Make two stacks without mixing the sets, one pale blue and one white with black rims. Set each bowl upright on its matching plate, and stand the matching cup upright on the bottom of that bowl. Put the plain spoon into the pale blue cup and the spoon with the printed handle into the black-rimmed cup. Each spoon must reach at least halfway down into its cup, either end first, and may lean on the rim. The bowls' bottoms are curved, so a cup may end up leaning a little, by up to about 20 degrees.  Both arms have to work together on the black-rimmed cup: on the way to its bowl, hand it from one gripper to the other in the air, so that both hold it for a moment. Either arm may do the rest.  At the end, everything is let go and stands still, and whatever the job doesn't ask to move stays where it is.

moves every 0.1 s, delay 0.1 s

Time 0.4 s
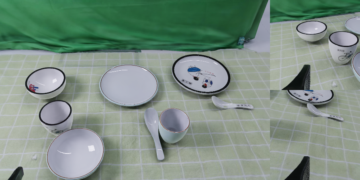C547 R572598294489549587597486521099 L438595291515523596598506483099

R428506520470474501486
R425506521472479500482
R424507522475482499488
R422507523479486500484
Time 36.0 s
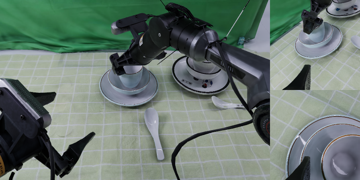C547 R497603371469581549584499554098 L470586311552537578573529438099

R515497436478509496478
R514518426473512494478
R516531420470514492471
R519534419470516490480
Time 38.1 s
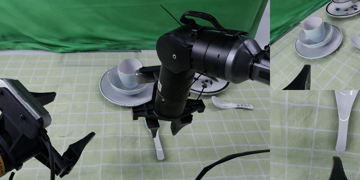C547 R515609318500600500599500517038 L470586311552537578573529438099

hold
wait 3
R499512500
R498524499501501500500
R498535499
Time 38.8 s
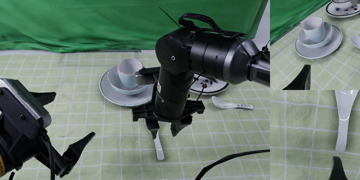C547 R515612317501600499598499517038 L470586311552537578573529438099

R497540500
R498538502
R499536503
R499528503
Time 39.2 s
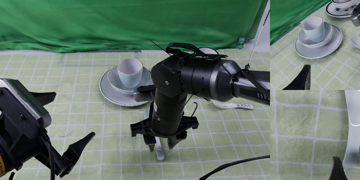C547 R515624316501600499599499517038 L470586311552537578573529438099

R499522502
R499512502
R499506502
R500502502501500501461
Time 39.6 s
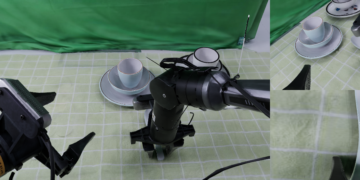C547 R515629317501600499599499517038 L470586311552537578573529438099

R500502501501500501461
R500502501501500500477
R500501501500501500485
R501501501500500500486
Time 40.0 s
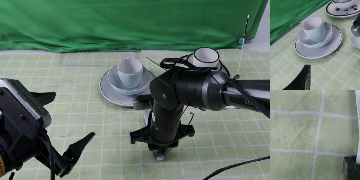C547 R515629317501600499599500517015 L470586311552537578573529438099

R500501501501500500485
R500486501500501501490
R500471502
R496452509499512508490
R492436517498521514490
R489437525495531521490
R488443530493536525490
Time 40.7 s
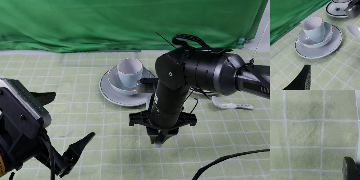C547 R512615322488599500599512498015 L470586311552537578573529438099

R486449532491538528490
R484450533490537530490
R483448535488536531490
R482447536487534532490
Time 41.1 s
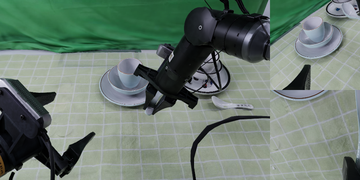C547 R506601334458591502580538454015 L470586311552537578573529438099

R481448537485532533490
R480449538483530534490
R480450540481528536490
R480450542480526537490
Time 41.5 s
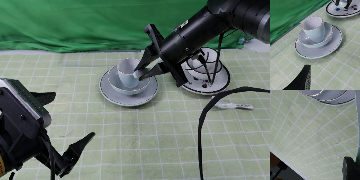C547 R500587347431572508540548422015 L470586311552537578573529438099

R480455543477523537490
R480459544475521537490
R481470543473517537490
R482479542472514536490
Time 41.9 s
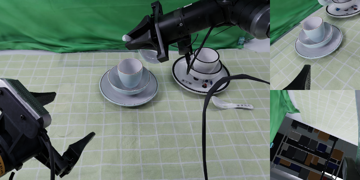C547 R492578362411543514500530405015 L470586311552537578573529438099

R486488535475510530490
R489493527479507525490
R494491515488504516490
R498487506496501509490
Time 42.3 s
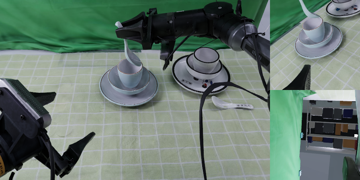C547 R487580372404523516483500401015 L470586311552537578573529438099

R501484501501500505490
R502483499502499504490
R502484499502499503490
R502485498502499503490
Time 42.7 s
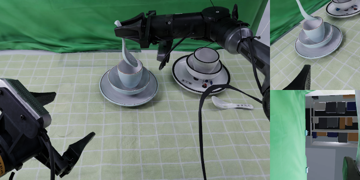C547 R487579373404521517482500402015 L470586311552537578573529438099

R502487498
R501491498
R500492497
R500494497
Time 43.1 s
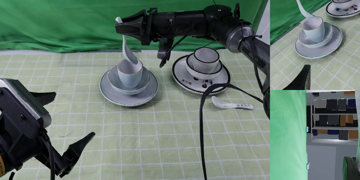C547 R488577374403519517482500402015 L470586311552537578573529438099

R500497498
R500498499
hold
hold
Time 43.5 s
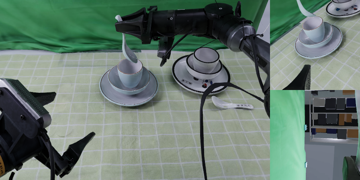C547 R488576373403518517483500401015 L470586311552537578573529438099

R499511500
R498523501
R498534501
R497541502
R497544504
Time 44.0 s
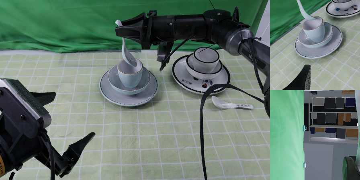C547 R488582372403517516484501401015 L470586311552537578573529438099

R497544504
R496536503
R496529502
R497520502499501499540
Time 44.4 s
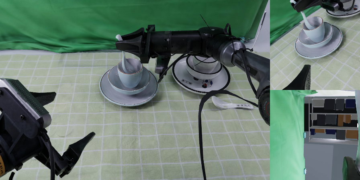C547 R488591373403517516484501401015 L470586311551537578573529438099

R497515501499501499540
R497513500498501498540
R497513500498500498519
R506503498498500498505
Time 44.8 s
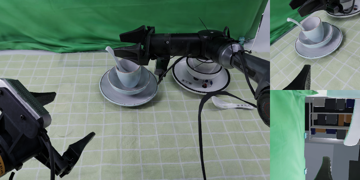C547 R488591374403517517483502401063 L470586311551537578573529438099

R514493496
R532483492499500495500
R547475490499501492500
R561488487500501484500
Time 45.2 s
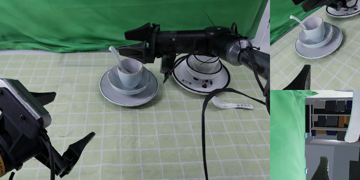C547 R495586372404520517483502402063 L470586311551537578573529438099

R568505485499501477500
R571522483499501471493
R572532482498501468493
R573534482498501467491
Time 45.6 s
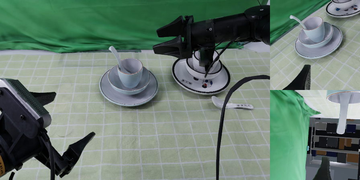C547 R518587368413545520482509402057 L470586311551537578573529438099

R574534482498501466494
R574533482497500466492
R575532481496500466495
R576531481495500466493
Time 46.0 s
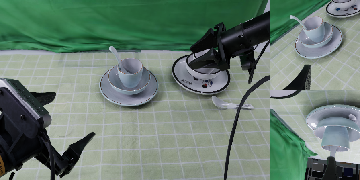C547 R542596363435573520486514402047 L470586311551537578573529438099

R577531481494500466494
R576530481492500467493
R576529480491500467500
R564524483492500472500
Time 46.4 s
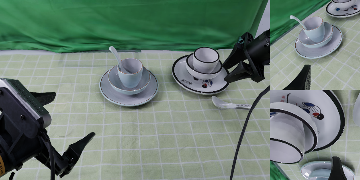C547 R566604358465592515493513401038 L470586311551537578573529438099

R554519485493500477500
R533512490495500486500
R518508493496500492500
R508506495497500496500
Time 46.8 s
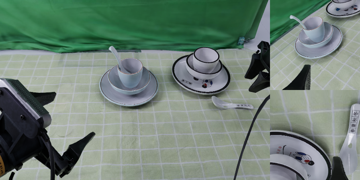C547 R578608356482598511495510401038 L470586311551537578573529438099

R505505496498500498500
R504505497
R504505497
R504504497
R503503498
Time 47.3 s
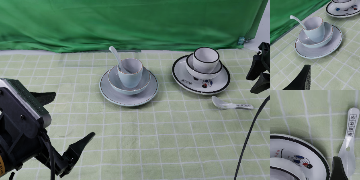C547 R579608355483598510496509401038 L470586311551537578573529438099

R502502499
hold
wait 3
R499514498498501500500
R499526497496502501500
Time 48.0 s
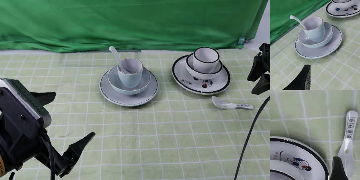C547 R579609354484598509495508400038 L470586311551537578573529438099

R499536498495501501500
R499540501496500501500
R499537504
R498535505499499501500
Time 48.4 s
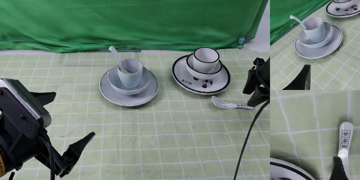C547 R579622352483599501494500400038 L470586311551537578573529438099

R498527505
R498521505500499501500
R497511505
R497505505
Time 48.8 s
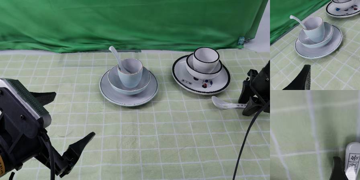C547 R580629352483599499495498400037 L470586311551537578573529438099

R497502505502500501462
R497502505502500501462
R497502504501499501478
R497502504502499501485
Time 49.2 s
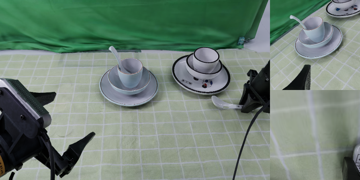C547 R580629352483599499495498400015 L470586311551537578573529438099

R497502504502500500485
R498502503501500500485
R498488502502500500490
R498473502502499499490
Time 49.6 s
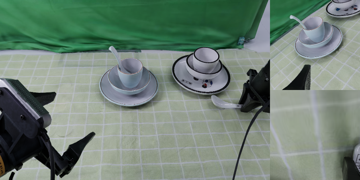C547 R579629353483599500495499400015 L470586311551537578573529438099

R495452507506495493490
R493432511511491487490
R489421516516485477490
R487420521519481470490
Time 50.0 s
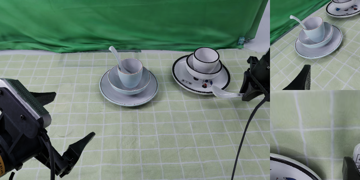C547 R577614358493599510505510401015 L470586311551537578573529438099

R486426525520480465490
R486431528521481463490
R486438530521483461490
R486441532521484460490
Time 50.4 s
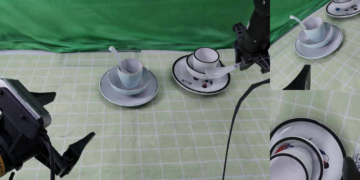C547 R570595368525591534537523410015 L470586311551537578573529438099

R485447535521485459490
R484455538520485458490
R483465539519486457490
R482470539518487457490
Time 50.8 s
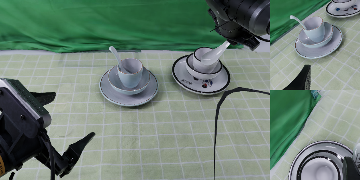C547 R563584380551563558565516425015 L470586311551537578573529438099

R485476532515490463490
R488479526512492470490
R494481515509496482490
R499480506507499492490
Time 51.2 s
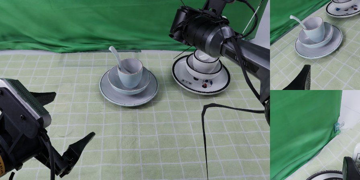C547 R557584390560537571577497436015 L470586311551537578573529438099

R502480501506500497490
R502481499505501499490
R502482499505501499490
R502483499504501500490
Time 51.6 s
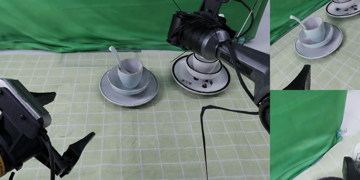C547 R557583391560534572577497437015 L470586311551537578573529438099

R502484499504501500490
R502487498
R502491498
R502496498
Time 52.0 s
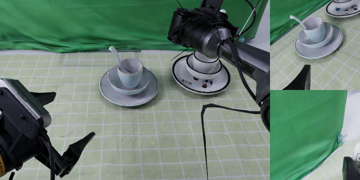C547 R557579391560532573577499436015 L470586311551537578573529438099

R502499499
hold
hold
hold
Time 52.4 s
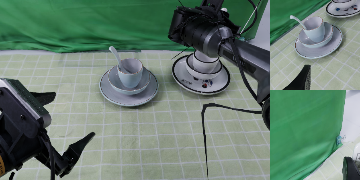C547 R558579391561532573577499436015 L470586311551537578573529438099

hold
R500512501
R500524502
R500535502
R499544504
R498546505
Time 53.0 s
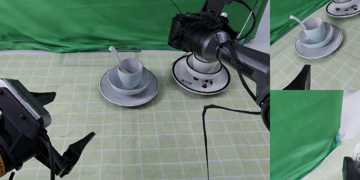C547 R558585390562531572576501435015 L470586311551537578573529438099

R498544506
R499536505
R499528504
R500519502498499500540
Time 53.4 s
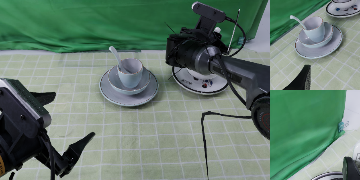C547 R558595391562531573576501435015 L470586311551537578573529438099

R501513502498499500540
R501511501498499499539
R501511501498499499519
R495500494498499500505
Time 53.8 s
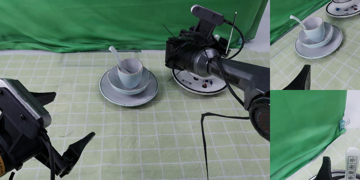C547 R558595391562530573576501435063 L470586311551537578573529438099

R490488488
R486474472491497500500
R484462459485495500500
R492471445474488501500
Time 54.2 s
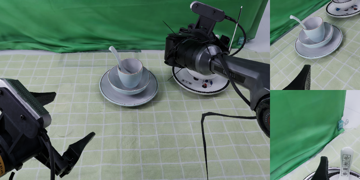C547 R554588385559535572578497438063 L470586311551537578573529438099

R501485437465482502500
R508500432461475504500
R510506431462470507500
R511508429469466510500
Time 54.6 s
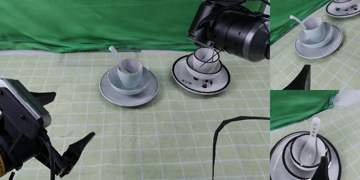C547 R557582362542565564590479462063 L470586311551537578573529438099

R511506428475464512500
R507504439485469512500
R504503451492475511500
R499502473497485508500
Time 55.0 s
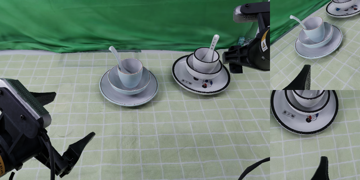C547 R562582340512582556599487498063 L470586311551537578573529438099

R497502489499492504500
R496501499501497502500
R497501502
R498501502
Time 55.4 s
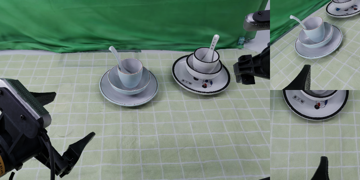C547 R562582337507583555599489505063 L470586311551537578573529438099

R498501502
R498501501
hold
hold
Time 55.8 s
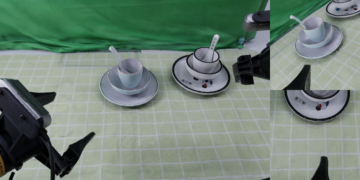C547 R561582337506583556599490505063 L470586311551537578573529438099

hold
hold
hold
hold
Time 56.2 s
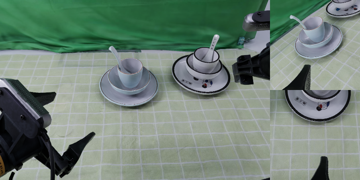C547 R561582337505583556599490505063 L470586311551537578573529438099

hold
hold
hold
hold
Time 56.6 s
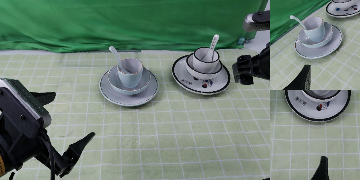C547 R561582337505583556599490505063 L470586311551537578573529438099

hold
hold
hold
hold
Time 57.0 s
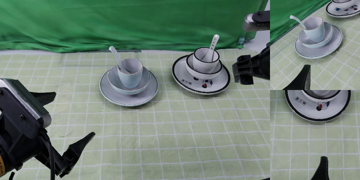C547 R561582337505583556599490505063 L470586311551537578573529438099

done
